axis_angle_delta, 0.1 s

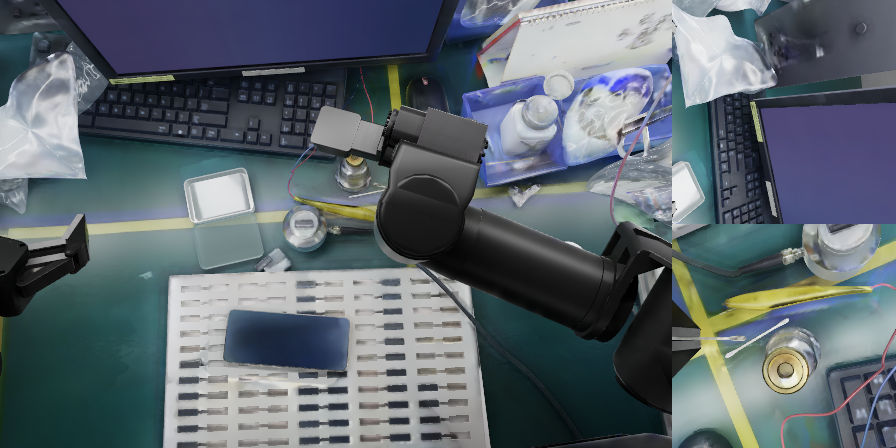R 388 -74 53, 3 0 -100, 92 -40 3, 3. L 357 334 238, 79 -20 -58, -26 -97 -2, 107. Camera 158 47 848, 24 -2 -97, -9 -100 0

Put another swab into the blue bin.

right position: 0.6 -2.1 1.8; rotation: -0.14 -0.46 0.88 5.1; gripper: 0.0
